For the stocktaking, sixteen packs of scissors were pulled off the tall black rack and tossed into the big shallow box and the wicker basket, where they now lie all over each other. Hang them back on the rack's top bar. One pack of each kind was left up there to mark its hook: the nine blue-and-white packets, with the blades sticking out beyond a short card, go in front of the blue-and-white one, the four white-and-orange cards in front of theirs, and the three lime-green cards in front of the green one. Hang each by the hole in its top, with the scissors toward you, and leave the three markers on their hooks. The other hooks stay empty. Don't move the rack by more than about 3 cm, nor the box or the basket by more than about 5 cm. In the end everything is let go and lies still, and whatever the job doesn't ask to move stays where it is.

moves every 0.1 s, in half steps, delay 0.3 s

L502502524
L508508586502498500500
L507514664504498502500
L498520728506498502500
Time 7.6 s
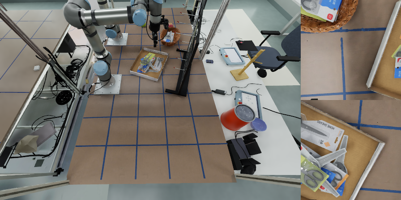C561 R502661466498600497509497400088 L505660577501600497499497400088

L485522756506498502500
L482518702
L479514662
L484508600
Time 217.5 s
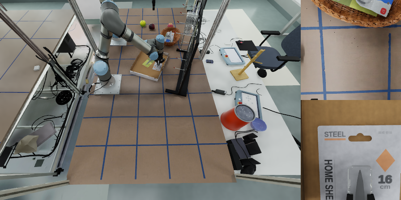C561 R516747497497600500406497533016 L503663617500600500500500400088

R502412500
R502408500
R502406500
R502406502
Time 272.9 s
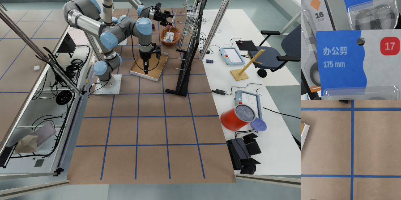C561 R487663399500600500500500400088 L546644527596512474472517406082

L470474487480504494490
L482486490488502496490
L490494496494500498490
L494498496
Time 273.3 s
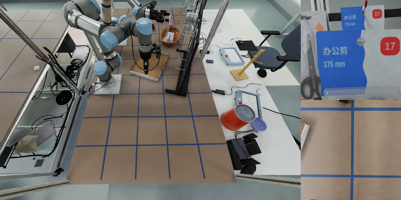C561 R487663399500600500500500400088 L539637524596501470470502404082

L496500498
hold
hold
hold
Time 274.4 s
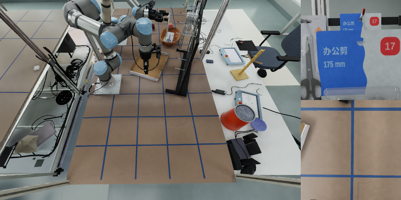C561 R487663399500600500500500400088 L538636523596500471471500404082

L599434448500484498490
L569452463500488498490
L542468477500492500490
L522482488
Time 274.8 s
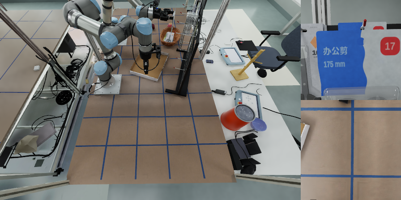C561 R487663399500600500500500400088 L550629517597499476476500403082

L512490494
L506494498
L504496498
hold
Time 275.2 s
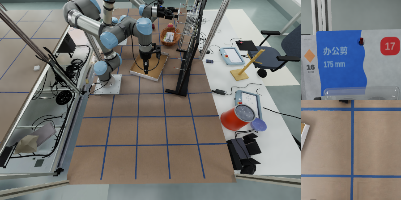C561 R487663399500600500500500400088 L555626515598499479479500402082

hold
hold
hold
hold
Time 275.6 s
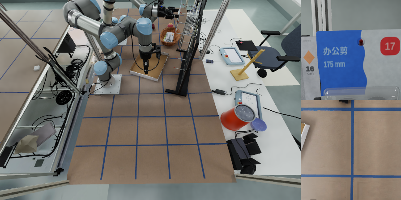C561 R487663399500600500500500400088 L556625514598499480480500402082

L506502498
L516504496
L520504494
L524504494
L526506494
L526508496
L524510496
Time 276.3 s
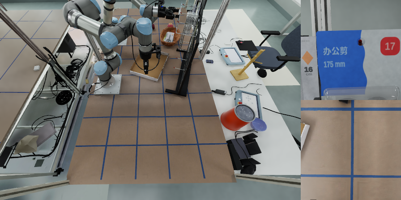C561 R487663399500600500500500400088 L557625513598499479479500402082

L524510496
L524508496500504500490
L526506494500506500490
L526504494500508500490
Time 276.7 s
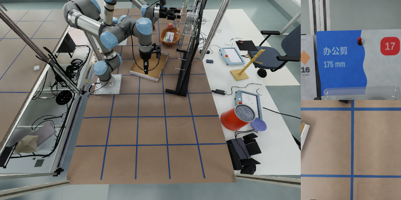C561 R487663399500600500500500400088 L560626513598499479479500402082

L526502494500510500490
L524502494500510500490
L522502496500510500490
L520502496500510500490
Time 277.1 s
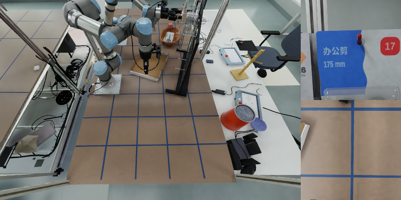C561 R487663399500600500500500400088 L563627512597499477477500403082

L518502496500508500490
L516500498500508500490
L514500498
L514500498
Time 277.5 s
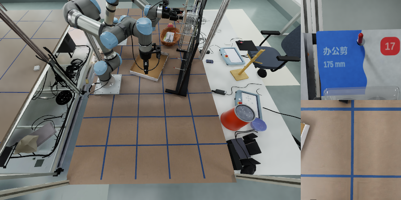C561 R487663399500600500500500400088 L565627511596499473473500404082

L512500498
L512500500
L512502500
L510502500
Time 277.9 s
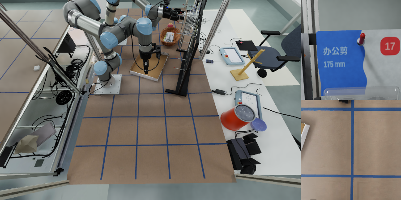C561 R487663399500600500500500400088 L567627510596499471471500404082

L510502500
L510500500
L510500500
L510500500
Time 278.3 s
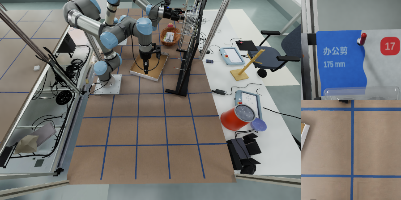C561 R487663399500600500500500400088 L568627510595499470470500405082

L510500500
L510502500
L510502500
L510502500
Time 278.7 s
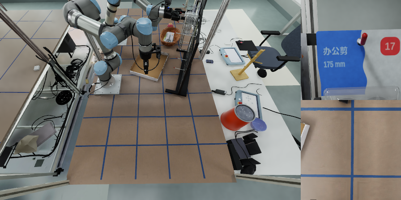C561 R487663399500600500500500400088 L569627510595499470470500405082

L508500500
L506500500
hold
hold
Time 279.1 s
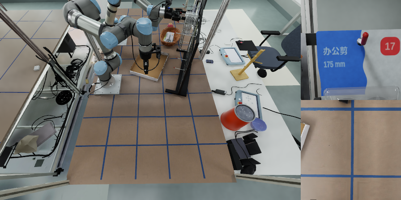C561 R487663399500600500500500400088 L570627509595499470470500405082

hold
hold
L500502502500500500514
L500502502500500500506
L498504502500500500506
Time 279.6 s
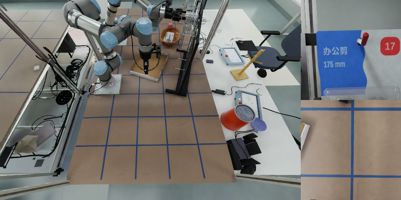C561 R487663399500600500500500400088 L570627509595499470470500405082

L496504502500500500506
L496504502500500500505
L496502502
hold
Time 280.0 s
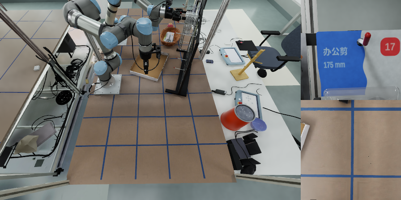C561 R487663399500600500500500400088 L570627510596499470470500404088

hold
L496498500
hold
hold
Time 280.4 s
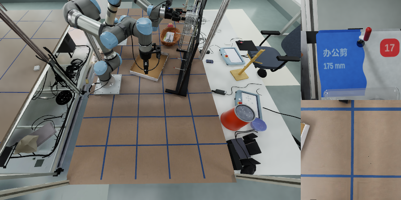C561 R487663399500600500500500400088 L570628510596499470470500404087

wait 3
L472498506
L416498523
L387500534
L399500530
L426502521
L458502513
L480502506
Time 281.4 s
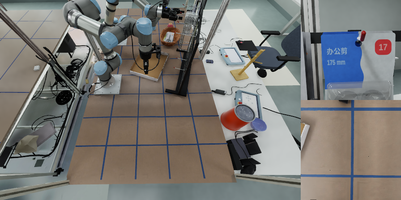C561 R487663399500600500500500400088 L561628512596499470470500404087

L492500502
L496500502
hold
hold
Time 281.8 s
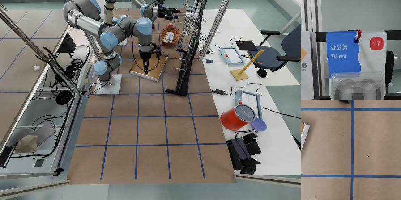C561 R487663399500600500500500400088 L556628514596499470470500404087

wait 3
L504502502
L512506512502498506500
L522514526502496512500
L537524545502494520500
L547532567502490528500
L556544591501486536500
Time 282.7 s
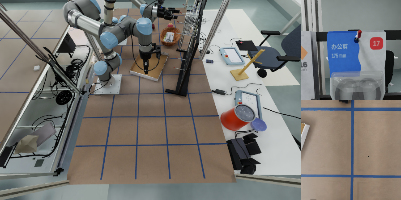C561 R487663399500600500500500400088 L556628515596501471471500404087

L558554613501484544500
L558564633499480552500
L553574653499478558500
L541584669497474564500
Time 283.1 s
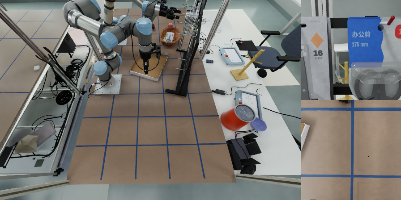C561 R487663399500600500500500400088 L562633523596513475475498403087

L525592684495470568500
L507596694491468570500
L486600700489464572500
L464598701485462574500
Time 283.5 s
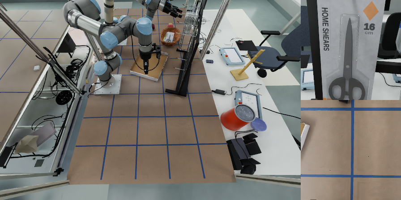C561 R487663399500600500500500400088 L568642541592536484486492401087

L441596699483460574500
L421592691481458572500
L405586682481458570500
L391578668479458568500
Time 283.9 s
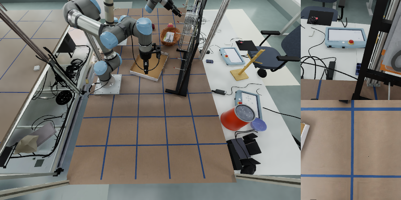C561 R487663399500600500500500400088 L567653565579561494504486401087

L383568652479460564500
L376558632479462560500
L378548614481464554500
L386538594483466548500
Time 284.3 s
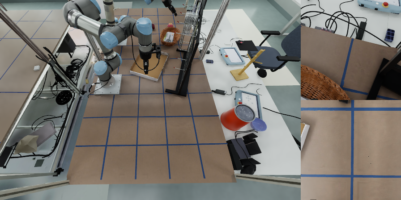C561 R487663399500600500500500400088 L556664587558581501525483405087

L397530576485470540500
L415522558489476532500
L437516541490482522500
L458510525494490514500
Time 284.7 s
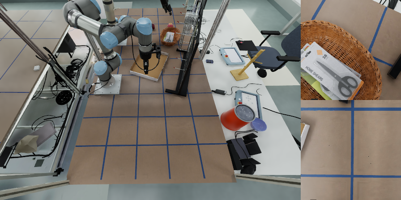C561 R487663399500600500500500400088 L542669600539592501543483411087

L476506514496494508500
L486504508
L494502504
L496502502
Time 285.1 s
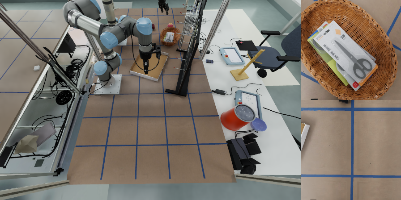C561 R487663399500600500500500400088 L535671605531595500550484415087

hold
hold
hold
hold
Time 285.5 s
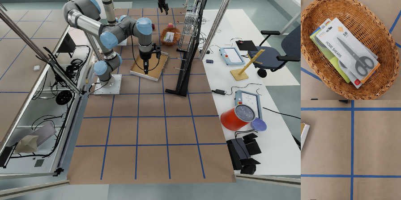C561 R487663399500600500500500400088 L534671605530596500551484416087

hold
L506508502500496502500
L522532508498488506500
L544568513496474510500
L568610523494458516500
L589654528494442522500
L599694532494430526500
L601726534496422528500
L578682525498438522500
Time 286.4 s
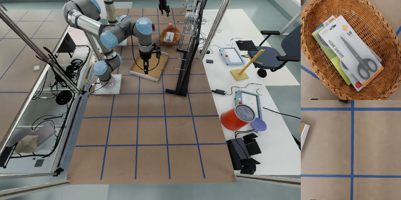C561 R487663399500600500500500400088 L539680608524597501562485423087

L570694525500436522500
L562698521502438522500
L554704521504438522500
L544692517506444520500
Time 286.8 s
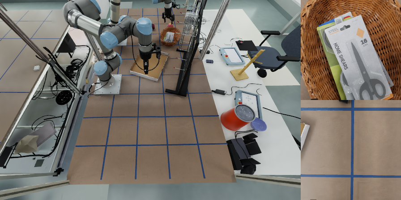C561 R487663399500600500500500400088 L550704611513599505583492445087

L532654513506456514500
L520604508504470510500
L512562504504482504500
L508532500502490502500
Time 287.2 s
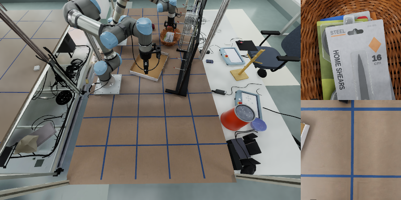C561 R487663399500600500500500400088 L556728614502600508594501467087

L506516500
L504508498
L504504498
hold
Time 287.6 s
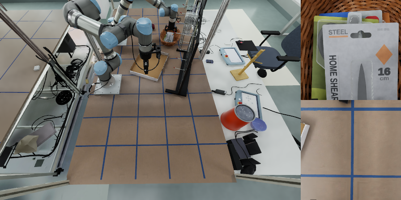C561 R487663399500600500500500400088 L557735615499600510597503474087

hold
hold
hold
hold
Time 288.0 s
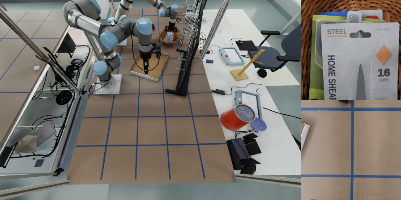C561 R487663399500600500500500400088 L557736614499599510597503475087

hold
L498502502500502500460
L498504502500502500460
L498506502500502500460
L498508502
L498510502498500500460
L498510502498500500474
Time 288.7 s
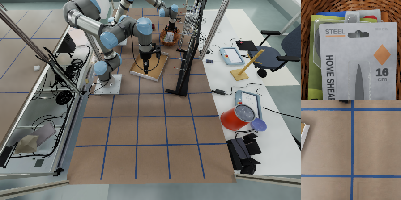C561 R487663399500600500500500400088 L557736614500599510596503474072

L498510502498500500482
L498510502498500500482
L498510502
L498512502
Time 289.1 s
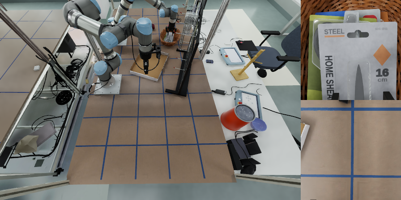C561 R487663399500600500500500400088 L558736615500600510596503474034

L498512502
L498510502
L498508502
L496506502
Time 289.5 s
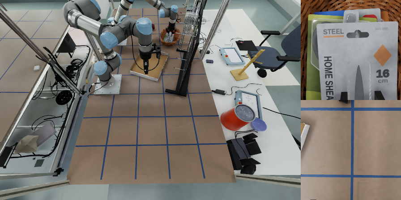C561 R487663399500600500500500400088 L558737615500600509596502473030

L496506502
L496504502
hold
hold
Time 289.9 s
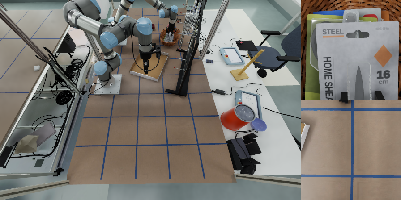C561 R487663399500600500500500400088 L557738615500600509596503473030

hold
hold
hold
L502498500500500500470
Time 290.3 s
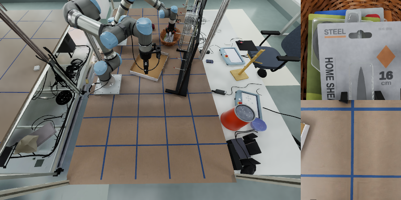C561 R487663399500600500500500400088 L557739615500600509596503474030

L502498500500500500470
L502498500500500500470
hold
L502498500500500500484
L500500500500500500484
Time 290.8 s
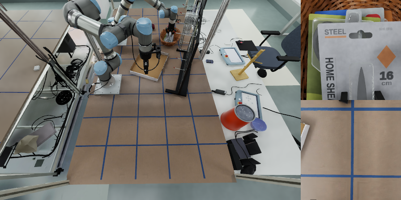C561 R487663399500600500500500400088 L557738615500600509596503474016

L500500500500500500484
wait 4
L500492500
L500482500
L500464500
L500448500
L502436500
L500430500
L500428500
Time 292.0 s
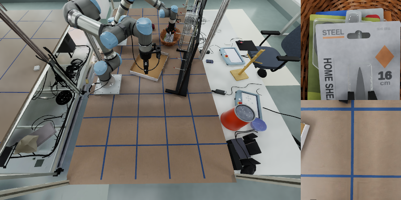C561 R487663399500600500500500400088 L557736615499600509596503474016

L500426500
L500444500
L502460500
L502476500
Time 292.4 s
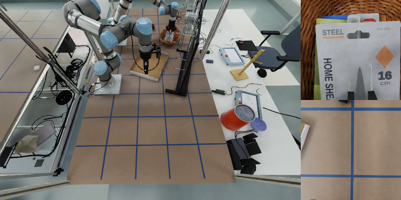C561 R487663399500600500500500400088 L557728615499600509596503474016

L502484500
L502490500
L500492500
L500494500
